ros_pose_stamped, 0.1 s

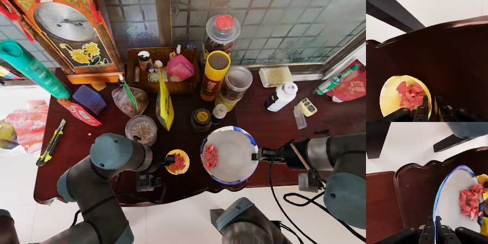R 296 -337 346, 12 46 -88, 18 86 47, 4. L 308 -41 253, 0 -32 -95, 0 95 -32, 13. Camera 227 -82 939, 32 -5 -95, -7 -100 3
right_pose: {position: {x: 0.2961, y: -0.3370, z: 0.3463}, orientation: {x: 0.101, y: 0.965, z: 0.241, w: 0.038}}
right_gripper: {position: 0.0037}
left_pose: {position: {x: 0.3084, y: -0.0406, z: 0.2535}, orientation: {x: 0.000, y: 0.986, z: -0.164, w: 0.000}}
left_gripper: {position: 0.0135}

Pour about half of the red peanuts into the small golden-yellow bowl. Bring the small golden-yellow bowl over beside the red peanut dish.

right_pose: {position: {x: 0.2987, y: -0.4019, z: 0.3318}, orientation: {x: 0.102, y: 0.956, z: 0.274, w: 0.033}}
right_gripper: {position: 0.0004}
left_pose: {position: {x: 0.3086, y: -0.0372, z: 0.2633}, orientation: {x: 0.000, y: 0.986, z: -0.165, w: 0.001}}
left_gripper: {position: 0.0181}
